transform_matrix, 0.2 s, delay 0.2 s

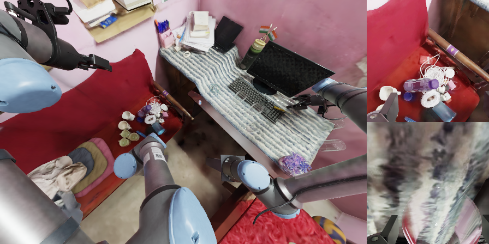R 480 -743 35, 23 51 -83, -79 60 15, 87. L 371 366 442, 50 3 -86, 1 -100 -3, 87. Camera 69 13 754, 30 4 -95, 6 -100 -2
right matrix: -0.575 -0.786 0.228 0.480 -0.619 0.600 0.507 -0.743 -0.536 0.150 -0.831 0.035; gripper: 0.087
left matrix: 0.865 0.005 0.501 0.371 -0.010 -1.000 0.027 0.366 0.501 -0.028 -0.865 0.442; gripper: 0.087

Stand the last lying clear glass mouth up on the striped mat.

right matrix: -0.580 -0.782 0.229 0.480 -0.613 0.604 0.509 -0.742 -0.536 0.155 -0.830 0.034; gripper: 0.033
left gripper: 0.088
